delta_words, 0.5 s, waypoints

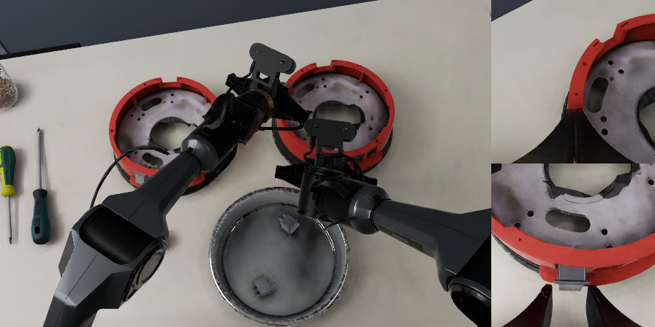R 106 792 354, 8 85 51, 99 1 -17, 24. L 38 767 516, 40 63 67, 85 1 -52, 0. Camera 852, -4 90 43, 100 4 0

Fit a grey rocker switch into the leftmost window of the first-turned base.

R left 2 up 1 away 9 tipnear 6 cw 6 close 24 L down 3 near 1 tipnear 1 tipleft 1
